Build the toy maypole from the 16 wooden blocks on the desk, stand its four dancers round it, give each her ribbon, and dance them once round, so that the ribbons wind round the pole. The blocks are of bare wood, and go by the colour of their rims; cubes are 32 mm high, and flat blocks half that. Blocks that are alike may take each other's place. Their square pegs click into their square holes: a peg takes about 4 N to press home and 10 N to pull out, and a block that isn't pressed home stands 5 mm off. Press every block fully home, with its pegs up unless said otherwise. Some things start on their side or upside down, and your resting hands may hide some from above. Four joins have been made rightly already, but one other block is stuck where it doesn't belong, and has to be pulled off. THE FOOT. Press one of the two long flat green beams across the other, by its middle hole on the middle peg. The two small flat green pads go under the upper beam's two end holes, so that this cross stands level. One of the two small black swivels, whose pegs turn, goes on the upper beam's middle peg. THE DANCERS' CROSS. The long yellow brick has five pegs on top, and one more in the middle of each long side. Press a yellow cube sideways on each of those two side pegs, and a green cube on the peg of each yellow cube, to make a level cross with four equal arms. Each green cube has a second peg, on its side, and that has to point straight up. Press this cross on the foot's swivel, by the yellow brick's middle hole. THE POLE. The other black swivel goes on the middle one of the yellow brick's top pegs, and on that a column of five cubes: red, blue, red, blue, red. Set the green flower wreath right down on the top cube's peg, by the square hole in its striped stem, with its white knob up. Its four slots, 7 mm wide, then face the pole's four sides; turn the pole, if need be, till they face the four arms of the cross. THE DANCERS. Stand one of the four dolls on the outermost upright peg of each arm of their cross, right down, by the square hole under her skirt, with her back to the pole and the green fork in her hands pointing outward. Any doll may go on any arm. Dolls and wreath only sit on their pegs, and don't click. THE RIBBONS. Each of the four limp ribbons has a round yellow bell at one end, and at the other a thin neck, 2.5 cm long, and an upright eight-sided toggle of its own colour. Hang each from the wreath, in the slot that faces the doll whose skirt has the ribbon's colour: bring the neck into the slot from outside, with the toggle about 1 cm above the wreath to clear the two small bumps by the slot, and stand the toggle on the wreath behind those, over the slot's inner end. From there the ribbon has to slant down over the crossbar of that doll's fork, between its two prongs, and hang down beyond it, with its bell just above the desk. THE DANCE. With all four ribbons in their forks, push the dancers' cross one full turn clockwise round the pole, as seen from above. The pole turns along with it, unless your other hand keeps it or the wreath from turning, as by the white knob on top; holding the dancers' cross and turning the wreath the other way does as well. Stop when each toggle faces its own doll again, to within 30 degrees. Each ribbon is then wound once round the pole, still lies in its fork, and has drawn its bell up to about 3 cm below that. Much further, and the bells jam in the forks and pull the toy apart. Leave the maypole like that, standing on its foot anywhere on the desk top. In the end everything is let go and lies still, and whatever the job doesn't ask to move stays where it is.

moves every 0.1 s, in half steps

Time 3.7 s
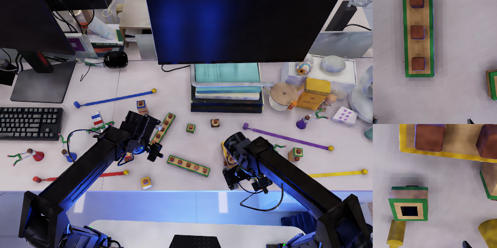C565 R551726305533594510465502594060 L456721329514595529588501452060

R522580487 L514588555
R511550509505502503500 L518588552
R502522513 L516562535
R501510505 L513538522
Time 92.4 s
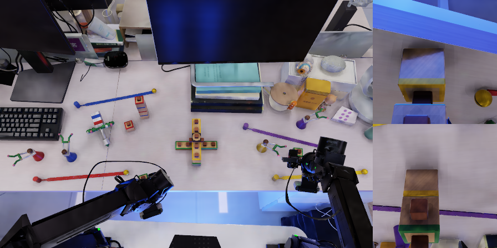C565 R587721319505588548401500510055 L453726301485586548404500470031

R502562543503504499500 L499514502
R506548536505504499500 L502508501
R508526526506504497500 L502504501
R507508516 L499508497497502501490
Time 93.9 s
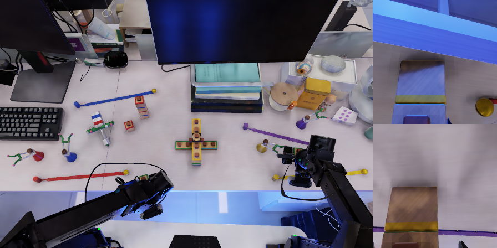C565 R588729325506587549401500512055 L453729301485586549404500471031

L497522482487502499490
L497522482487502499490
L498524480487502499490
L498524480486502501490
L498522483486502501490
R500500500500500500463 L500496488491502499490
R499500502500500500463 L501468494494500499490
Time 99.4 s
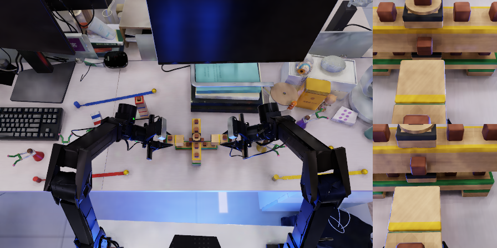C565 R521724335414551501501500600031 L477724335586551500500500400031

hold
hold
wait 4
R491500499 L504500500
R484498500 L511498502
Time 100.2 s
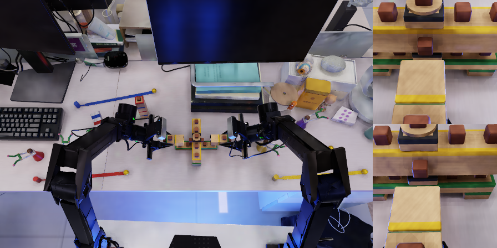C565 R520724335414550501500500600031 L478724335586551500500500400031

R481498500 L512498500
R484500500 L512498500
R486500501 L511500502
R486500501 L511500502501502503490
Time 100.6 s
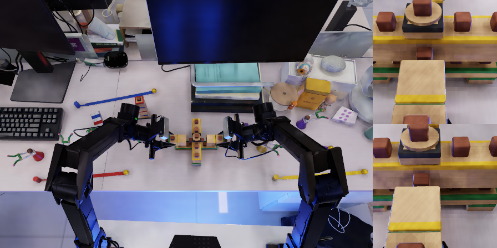C565 R516724335413550500500500600031 L480723335586550500500500400031

R490498501 L510500503
R496500502 L502502504
L499508502
L499508502
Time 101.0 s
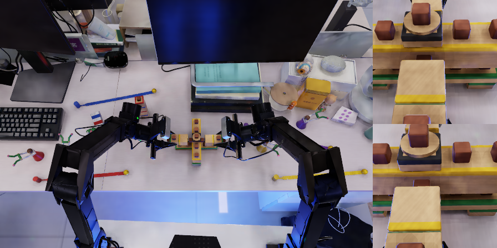C565 R515724335413549500500501600031 L481723335586550499499501400031

L498508503
L498508503
L499506502
L497504501
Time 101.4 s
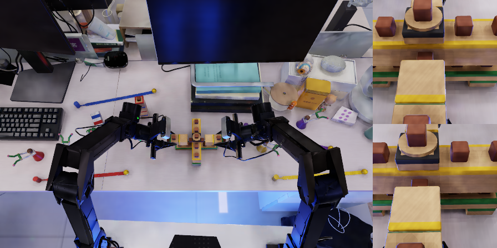C565 R515724335414550501501500600031 L481723336586551499499501400031

hold
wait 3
R500502500 L503504499
R498504499 L507508500
L507506500
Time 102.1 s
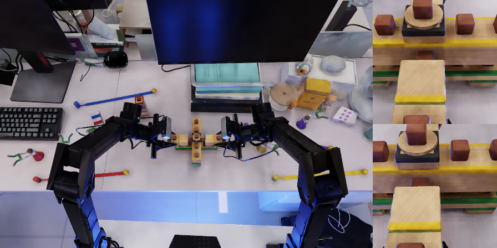C565 R515724335414550501501500600031 L481724336586552499499501400031

R497502501 L505502499
R497500501
L503502499
R497500501 L504502500
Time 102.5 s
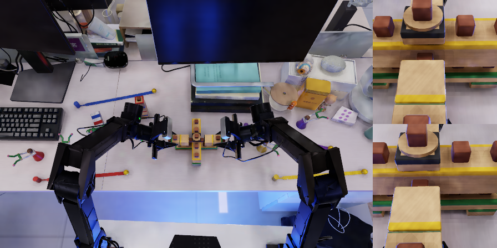C565 R515724335414551501501500600031 L482724336586552499499501400031

R496500500 L504502500
R496500500 L503500499
R496502500 L503500499
R493500500 L508500498
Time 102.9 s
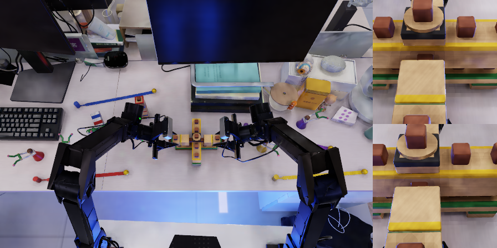C565 R514724335414551501501500600031 L482724336586552499499501400031

R489498498502498501490 L514498496499500497490
R482496494501496503490 L520496493500502496490
R479492492500496504490 L521494492500504496490
R476490490500494507490 L521492492500506496490
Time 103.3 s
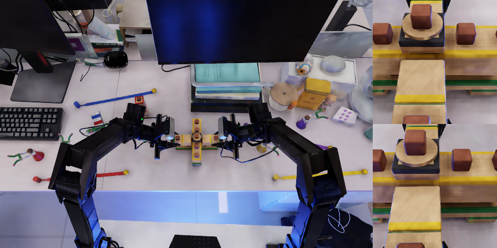C565 R513724335414551501501499600031 L484724335586551499499501400031

R479492492500494507490 L518492492500506496490
R477488489500494507490 L520490489500506493490
R473486486499492509490 L523486488501506491490
R471484485500490512490 L527484486501508491490
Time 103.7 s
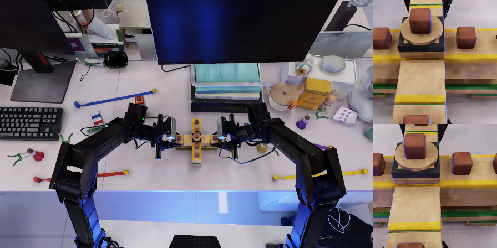C565 R512724335414551501501500600031 L485724335586551499499500400031

R468482483500488512490 L530482485502510489490
R466482482500488512490 L530482485502510489490
R468482483502488513490 L530482485502510489490
R468482483502488513490 L530482485502510489490
R468482483502488513490 L530482485502510489490
R468482483502488513490 L530482485502510489490
R468482483502488513490 L530482485502510489490
R468482483502488513490 L530482485502510489490
R468482483502488513490 L530482485502510489490
R468482483502488513490 L530482485502510489490
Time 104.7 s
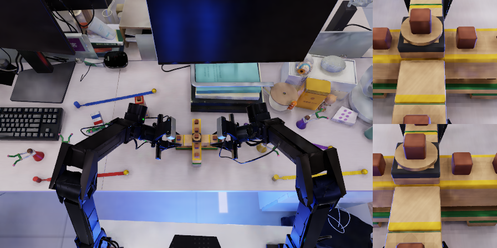C565 R512724335414551501501500600031 L485724335586551499499500400031

R483492493500494507525 L514492492501506494525
R500500500500500500525 L497502501500500500525
R505502503499502497517 L494502503499498502517
R510504506 L490504506
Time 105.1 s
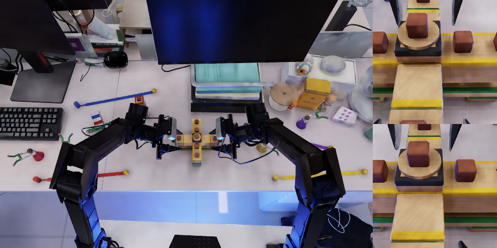C565 R511724335414550500500499600055 L486724335586550498498500400055

R528490503 L476490502
R547476500 L455476501
R582454502501504498500 L417454500498496503500
R605442499500506500500 L394436498495494504500
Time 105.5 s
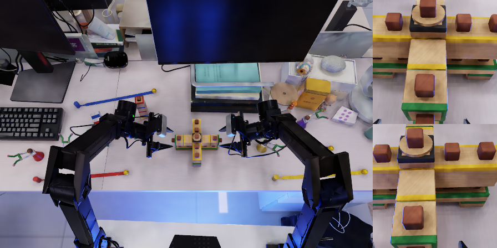C565 R522718336415552503503499600055 L475719336585553500501498400055

R620444501496524495500 L382442488481478517500
R624456503494542490500 L380458478468462527500
R626472511495556488500 L378474479462452538500
R632484517494564490500 L378484482459448538500
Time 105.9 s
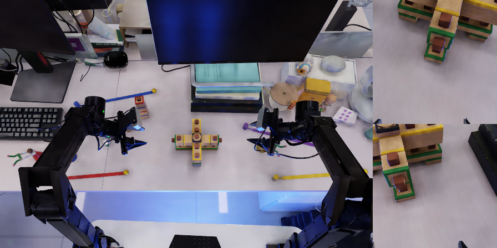C565 R547709337422557527532499595055 L451711335573568509527484405055

R636494522497568494500 L374492481459444538500
R636498522499570495500 L375496480460442537500
R636508525501572498500 L375498480460442537496
R636514525503572499500 L375500480460442537500
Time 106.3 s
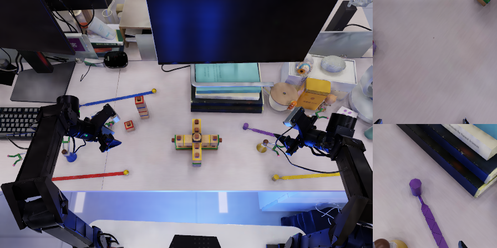C565 R573710340443559558570498571055 L427710332550586514564475427053

R634532525505572503500 L375504480462442538500
R632544524509570505500 L373508479463442536500
R621564523512566507505 L373514479463440536500
R614578523515562506505 L372514478463440539500
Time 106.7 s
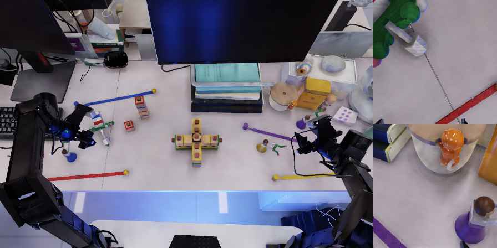C565 R596721343471555579594499535058 L403711330524597507590481461052

R582558518511546504500 L373520476465440540500
R555528516511530502500 L371524475467438541500
R530506513508514498500 L404520481476454530500
R515504506503506499500 L439512485483470520500
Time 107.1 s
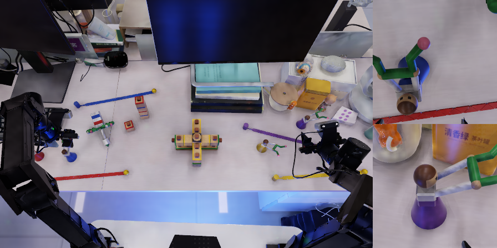C565 R604727345484551585598500519059 L383715328503600494600497495052

R508502502 L473504491491486511500
R506504501 L488500493494494506500
R506504501 L494498494
R506502501 L495498492
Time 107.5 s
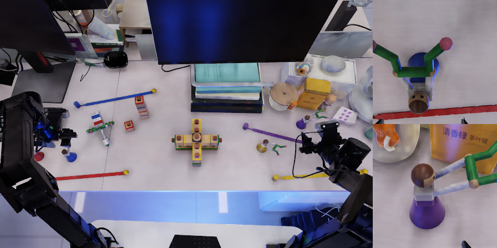C565 R604727345484551585598500518059 L381715327500600493600499498052

R505500503 L495500492
R503500502 L495500492
L496500495
hold
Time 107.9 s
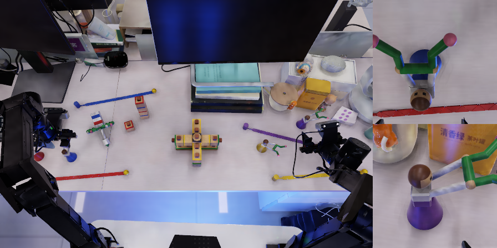C565 R605727345485550585598499518059 L381715327500600491600500499052

hold
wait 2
R499508513 L498516499
R495516527 L495532497
R491526550 L493560496
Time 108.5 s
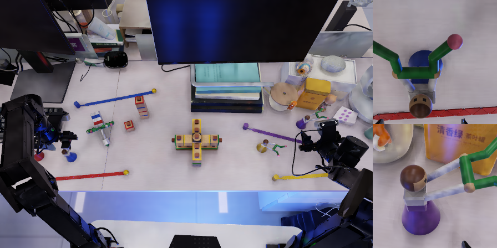C565 R605730349485551585598500518059 L380719326500600490600500500052

R486532566 L492578498
R490526552 L495562501
R494516534 L495538504
R498504515 L497516505
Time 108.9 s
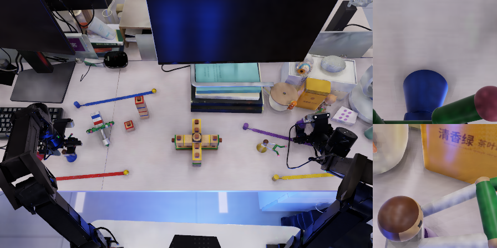C565 R603735357485551585598500518059 L380730325500600491600500500052

R499500506 L498506503
hold
hold
hold
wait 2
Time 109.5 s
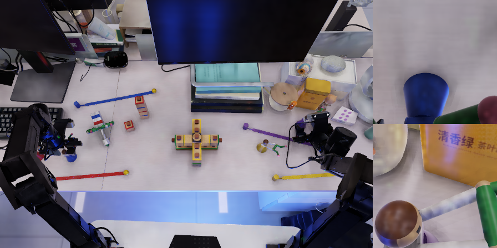C565 R603735357485551585598499518059 L380730325499600491600501499052

hold
hold
R500498500501500498460 L500500500500498500460
R500498500501502498460 L500500500500498500460
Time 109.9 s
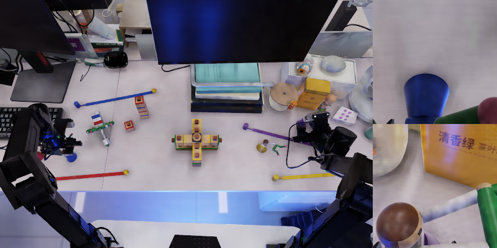C565 R603735358485550585598499517039 L379730325499600491600501499030

R498500499500500500474 L500500500500498500472
R498500499500500500488 L500500500500500500488
R498500499500500500488 L500500500500500500488
R499502497499500502488 L500500500500500500488
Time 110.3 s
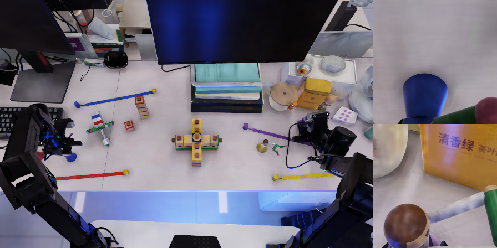C565 R603734358486550585598499517032 L379730325499600491600501499023

R498482499 L507474500500496500490
R498464499 L513446498501494498490
R500456500 L567440500503472499490
R501458503 L619446503504450500490
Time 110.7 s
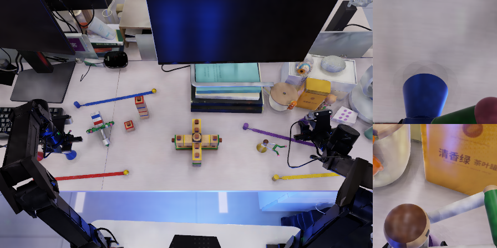C565 R603729357486551585599499517032 L386722326499600492599502511023

R499476502 L651460503504438498490
R499490502 L651468500502430497490
R501494503 L644468499501428498490
R501492503 L645468497501428498490
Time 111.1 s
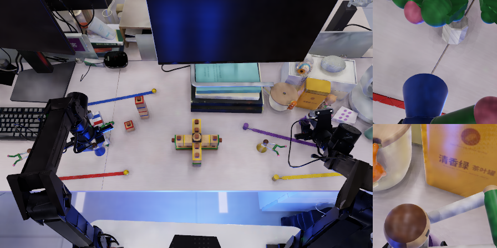C565 R603728357486551585599500517032 L415716326501600493588502547023

R501492503 L645468497501428498490
R501492503 L646466500502426497490
R501492503 L643464501502426497490
R499494502 L643464501500426496490
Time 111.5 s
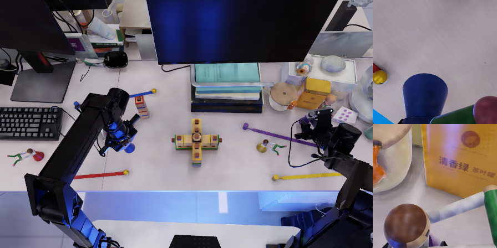C565 R603728357485551585599500517032 L443710327504600497561500579023

R499496502 L642468500498428496490
L641470497496428495490
L641470497496428495490
L641470497494428494490
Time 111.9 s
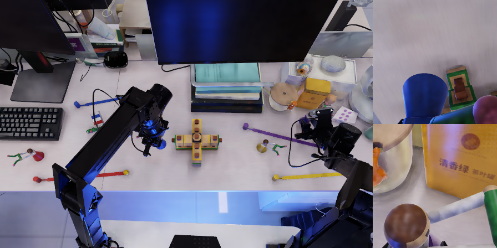C565 R603727357485551585599500517032 L472704328507600499523499597023

L601478494496446495490
L558486492495462497490
L519490495497480501490
L506496497497492501490
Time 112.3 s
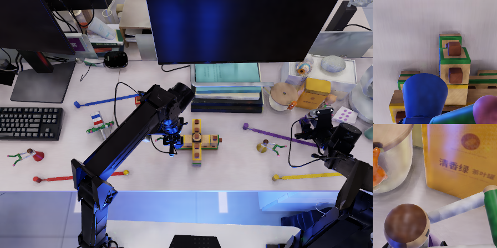C565 R603727357485551585599500517032 L483702328509600499502501600023

L499498497
L499498497
L499496497
L500496496
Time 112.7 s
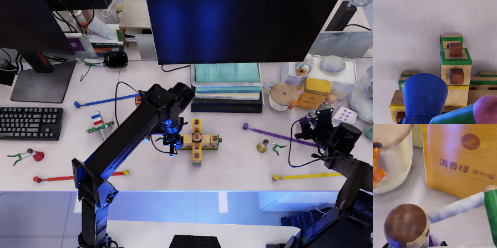C565 R603727357485551585599500517032 L483702328509600499502501600023

hold
hold
L503502523
L506508550503500499490
L504522544
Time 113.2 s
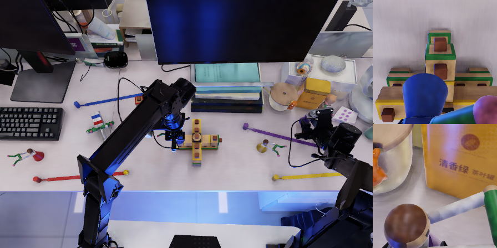C565 R603727358485551585599500517032 L484703333509600499501501600023

L498532527
L500518512
L501508505
L501504503
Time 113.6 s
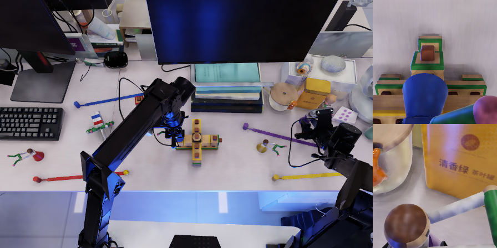C565 R603727358485551585599500517032 L484706335509600499501501600023

L501502503
hold
hold
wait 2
L499508502
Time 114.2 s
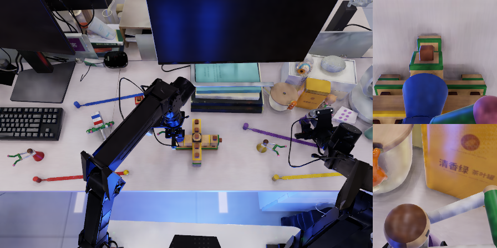C565 R603727358485551585599500517032 L484706335509600499502500600023

L499514502
L499516502
L502510501
L503510502
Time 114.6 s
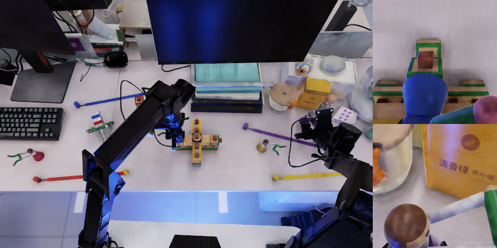C565 R603727358485551585599500517032 L483710335508600499502501600023

L500512500
L500508500
hold
hold
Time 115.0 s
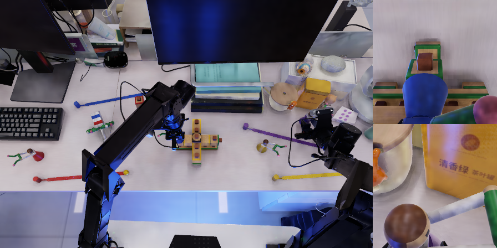C565 R603727358485551585599500517032 L483710335509600500502500600023

hold
hold
R493474496 L502500501500500500524
R483450493 L502500501500500500524
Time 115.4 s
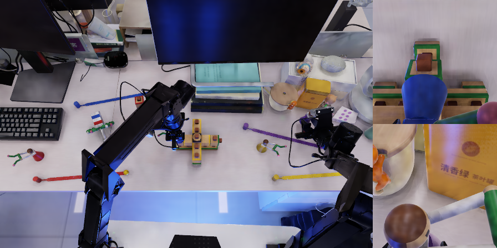C565 R602724357485550585598499518032 L484711336509600500502500600036

R458424480500504500490 L501500498500500500516
R438414468497508501490
R408442455495510501490 L497468498
R393478446493512500490 L492440498
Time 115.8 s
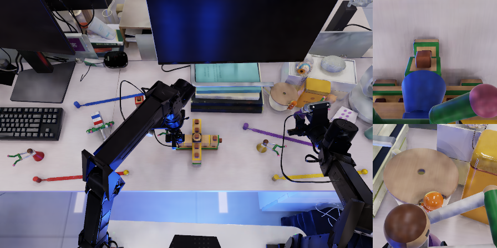C565 R587707352487548587599497516032 L484707336509600501502499600045

R384510441492514502490 L453414505505494499500
R387512443495516501490 L416406509511488502500
R389508444497516501490 L379416519516482505500
R391506445497516501490 L364430522518478508500
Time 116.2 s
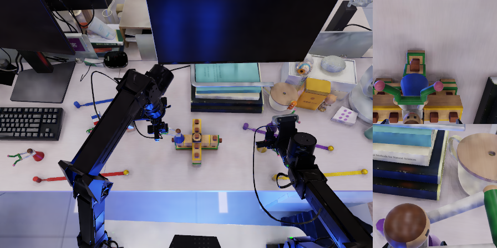C565 R561707341490549586599498512032 L468691339509599509493492599045

R393508446496518500490 L355458521513476513500
R395510445497518498490 L353476520510476515500
R396506444497520498490 L352486519508476518500
R398502445497520498490 L352488519507476520500
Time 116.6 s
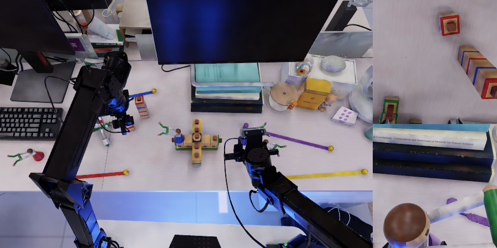C565 R536707330494550586600499507032 L440687343498599515476485596045

R432498462498518496490 L352496515505476519500
R468498476500516496490 L351500509502476520500
R500500493500514496490 L351508501499476521500
R508502498500510496490 L351516493495476520500
